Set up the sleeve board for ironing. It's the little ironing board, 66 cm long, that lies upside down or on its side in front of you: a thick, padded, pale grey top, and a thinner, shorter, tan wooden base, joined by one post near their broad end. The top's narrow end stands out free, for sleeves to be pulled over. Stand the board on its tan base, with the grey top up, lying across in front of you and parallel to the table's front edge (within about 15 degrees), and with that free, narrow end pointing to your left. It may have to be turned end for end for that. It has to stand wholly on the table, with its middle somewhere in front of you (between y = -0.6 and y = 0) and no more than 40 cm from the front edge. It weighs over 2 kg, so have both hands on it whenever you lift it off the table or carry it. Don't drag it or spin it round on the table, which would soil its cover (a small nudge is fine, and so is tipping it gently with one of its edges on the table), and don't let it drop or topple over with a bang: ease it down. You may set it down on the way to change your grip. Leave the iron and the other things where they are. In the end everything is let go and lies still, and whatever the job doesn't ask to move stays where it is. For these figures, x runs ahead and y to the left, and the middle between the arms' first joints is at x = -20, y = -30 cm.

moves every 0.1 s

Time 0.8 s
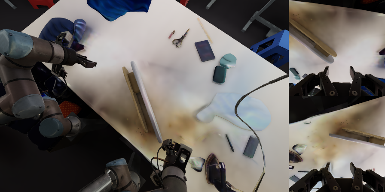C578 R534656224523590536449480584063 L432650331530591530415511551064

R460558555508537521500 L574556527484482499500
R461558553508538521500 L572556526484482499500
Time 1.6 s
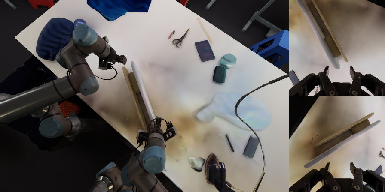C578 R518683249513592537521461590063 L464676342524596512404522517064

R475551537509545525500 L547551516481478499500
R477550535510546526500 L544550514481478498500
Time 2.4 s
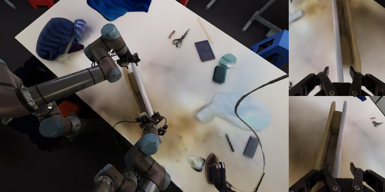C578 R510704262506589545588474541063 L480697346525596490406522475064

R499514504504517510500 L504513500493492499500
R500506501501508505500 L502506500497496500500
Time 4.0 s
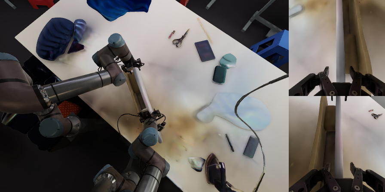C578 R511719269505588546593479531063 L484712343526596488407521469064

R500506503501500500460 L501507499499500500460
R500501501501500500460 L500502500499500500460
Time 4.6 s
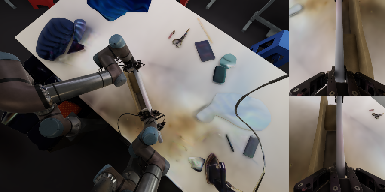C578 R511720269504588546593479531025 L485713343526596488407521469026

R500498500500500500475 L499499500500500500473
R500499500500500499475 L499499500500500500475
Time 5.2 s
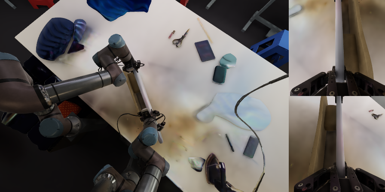C578 R511719269505588547593478531024 L484713342526596487407521469024

R483463489500518500490 L530462503500517499490
R472468484500528500490 L547466500500528499490
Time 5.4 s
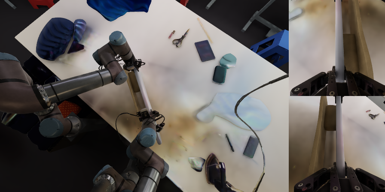C578 R509715269507588547594478527024 L486709343525596486406521472024

R463475480500535500490 L559474497500535499490
R457484481500539500490 L565483491500539500490
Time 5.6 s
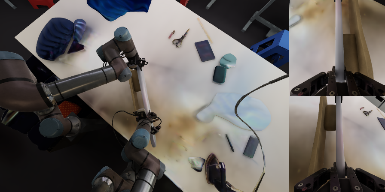C578 R505710266514589544597478512024 L493704343523596482403521488024

R455490483501541500490 L568490486500541500490
R454494488501541500490 L567494480500541500490
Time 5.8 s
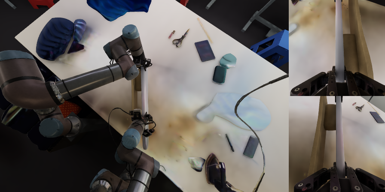C578 R499709264522589541598479495024 L501703342520596479402521505024

R454497492501541500490 L566497475500541500490
R454499497501541499490 L564500469500541499490
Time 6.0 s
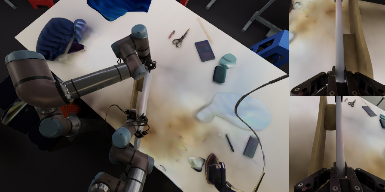C578 R494709262528589536595479478024 L509702339515596476405521521024

R455500502501540499490 L562502466500541499490
R457505506501540499490 L558506461500540499490
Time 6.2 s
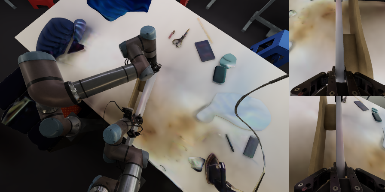C578 R488709262534589531590479462024 L516703335512596474410521537024

R459508510501539499490 L555510458499540500490
R465515511501533499490 L545517461500534500490
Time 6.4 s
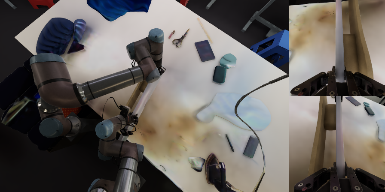C578 R483710263539589525583479448024 L523704331507596472417521551024

R472521512501528499490 L536523465500528500490
R483524509501517499490 L522525476500518500490
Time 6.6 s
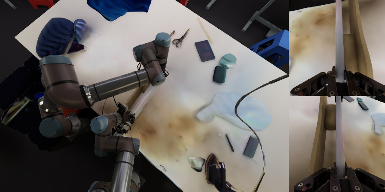C578 R479713264542589520576478438024 L527706326504596471424521562024

R491524506501509499490 L512526486500510500490
R497521504501504499490 L506523493500504500490
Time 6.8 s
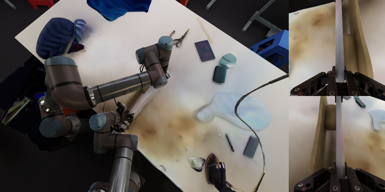C578 R478715265543589518573478435024 L529708325502596471427521565024

R500518503 L503519497
R501513501 L501515498
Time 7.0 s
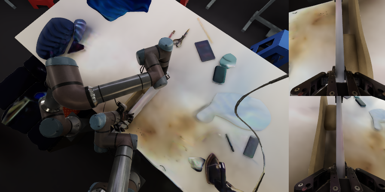C578 R478718265543588518572478434024 L529711324502596471428521566024

R501508501 L501510498
R501505501 L501507498
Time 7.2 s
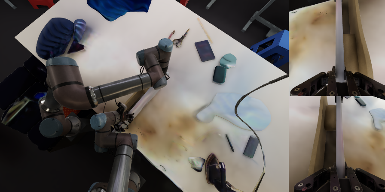C578 R478719265543588518572478434024 L529712324502596471428521566024

R501502501 L501504498
L501503498
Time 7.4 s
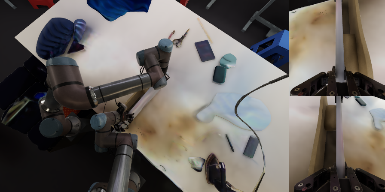C578 R478719265543588518572478434024 L529713324502596471428521566024

L501502498
L501502498
L501502498
L501502498
L501502498
L501502498
L501501498
L501501498
L501501498
L501501498
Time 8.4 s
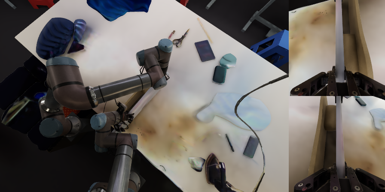C578 R478719265543588518572478434024 L529713324502596471428521566024

R501500501500500500540 L501501498499500501540
R501500501500500500540 L501502498499500501540
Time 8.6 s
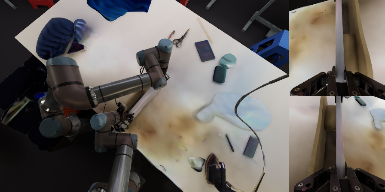C578 R478719265543588518572478434024 L529713324502596471428521566024

R501500501500500500540 L501502498499500501540
R501500501500500500540 L501501498499500500540
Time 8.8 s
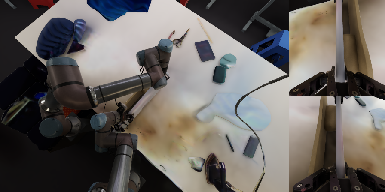C578 R478719265543588518572478434036 L529713324502596471428521566036

R495489498500500500535 L501488503500500500535
R489477495500500500519 L500476508500500500521
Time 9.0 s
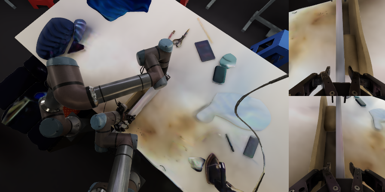C578 R478719265544588518572478434060 L529713324502596471428522566057

R490465488 L487463521500500500507
R493456482 L475453532
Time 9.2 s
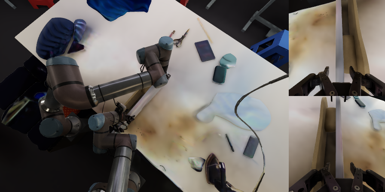C578 R476715264543588518572478434064 L528709326501595470428521566064

R510460477499500501500 L450457546
R527466473498500502500 L428463556502500499500
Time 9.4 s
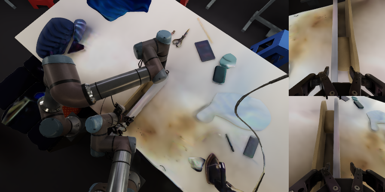C578 R477709262543588519572478434064 L523703331502595470428522566064

R542475474496501503500 L413474559
R552484475495501504500 L403484558502500498500
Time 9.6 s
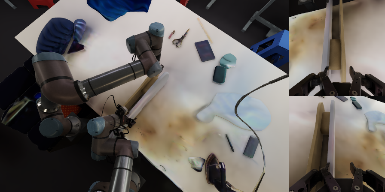C578 R482706259542589517572478434064 L513700338502596471428521566064

R558488479495501504500 L398490553502499498500
R561491483495501505500 L397494549503499497500
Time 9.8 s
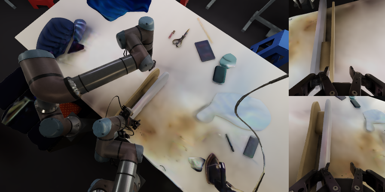C578 R488704256541590515572478434064 L501698345503596472428521566064

R565493488495501505500 L395496543503499497500
R568494492494502505500 L393498538503499497500
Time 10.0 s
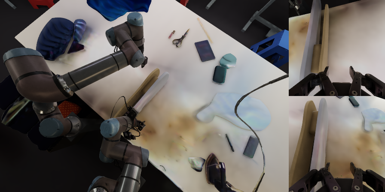C578 R494703255540591514572478434064 L492698350504596472428522566064

R572494499494502505500 L391500530503499497500
R575492506494502506500 L390501524503499497500
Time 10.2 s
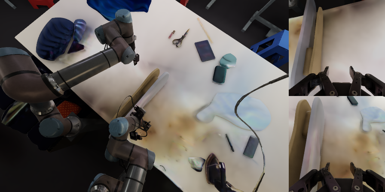C578 R505702254538592511572478434063 L476698355505596474428522565064

R579493516493502507500 L389502511504499497500
R582493525492502507500 L389504501504499497500
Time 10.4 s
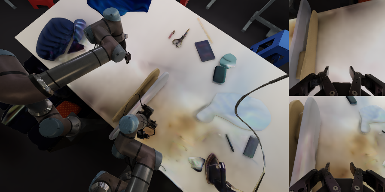C578 R514701256535593508572478434063 L462698357507597475428522565064

R582493540491502508500 L397505479505499497500
R580493553491503508500 L405507461505499496500
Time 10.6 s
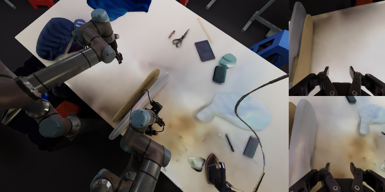C578 R522700258533594505572478434063 L452698357508597476428522565064

R569494568491503508500 L429508435505499496500
R558495579491503508500 L449509416505499496500
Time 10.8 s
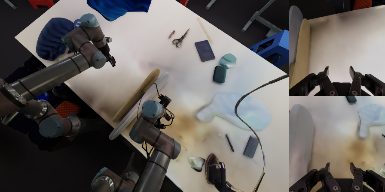C578 R531699265530595501572478434063 L441699352509597478428522566064

R540496586492502508500 L477509401504499496500
R526497589492502507500 L499510391504499497500
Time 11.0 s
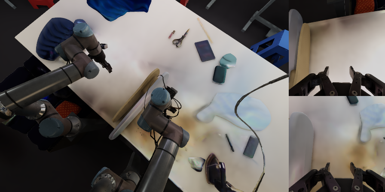C578 R539698277526596497572478434063 L436700338511597481428521566064

R511499586493502506500 L518509389503499497500
R501500582494502506500 L531509390503499497500
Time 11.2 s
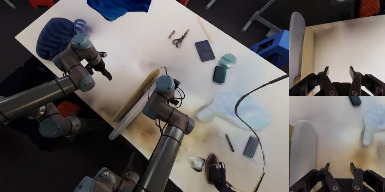C578 R541697288524597494572478434063 L437701324513598482428521566064

R492502576495502505500 L541508394502499498500
R486502571495501504500 L547507397502499498500
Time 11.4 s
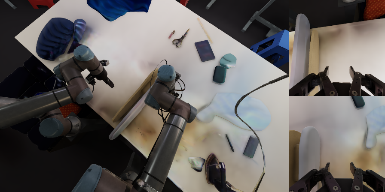C578 R541697297522597492572478434063 L442702311514598483428522566064

R481503567496501504500 L553507400
R478504564496501504500 L557507402502500498500
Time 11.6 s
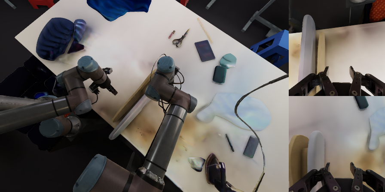C578 R539697306520597490572478434063 L448703299514598484428521565064

R474505561496501503500 L561507405
R472506558497501503500 L564507407
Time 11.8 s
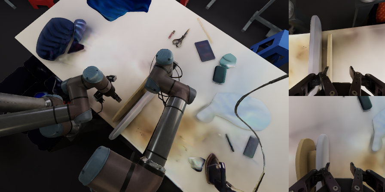C578 R537697313519598488572478434063 L455704288515598485428521566064

R471507552497501502500 L563507415
R471508546497501502500 L560508422501500499500
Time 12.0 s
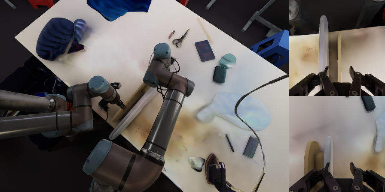C578 R534698320518598487572478434063 L463705277515598485428522566064

R476509535 L550509439
R480510526 L541508453
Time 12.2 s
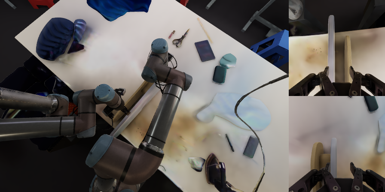C578 R531698325517598486572478434063 L469706269516598485428521566064

R487509514 L525506472
R493508506 L512504487
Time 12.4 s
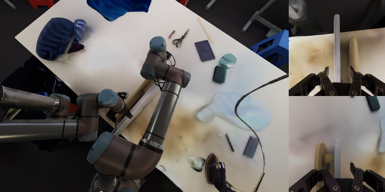C578 R529699327517598486572478434063 L472707265516598485428522566064

R497506501 L505502496
R499505500 L502501500
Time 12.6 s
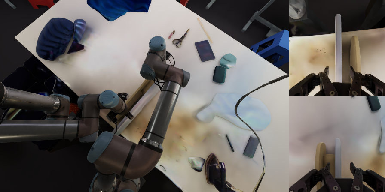C578 R529700327517598486572478434063 L473707264516598485428522566064

R499504499
R499504499
R499504499
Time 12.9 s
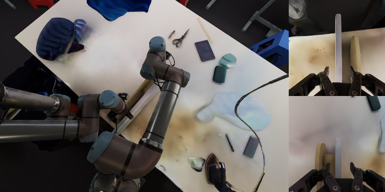C578 R529700327517598486572478434063 L473707265516598485428522566064

R499503499
R499503500
R499502500
hold
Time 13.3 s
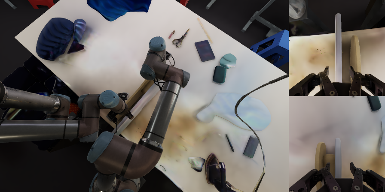C578 R529700327517598486572478434063 L473707265516598486428522566064

hold
hold
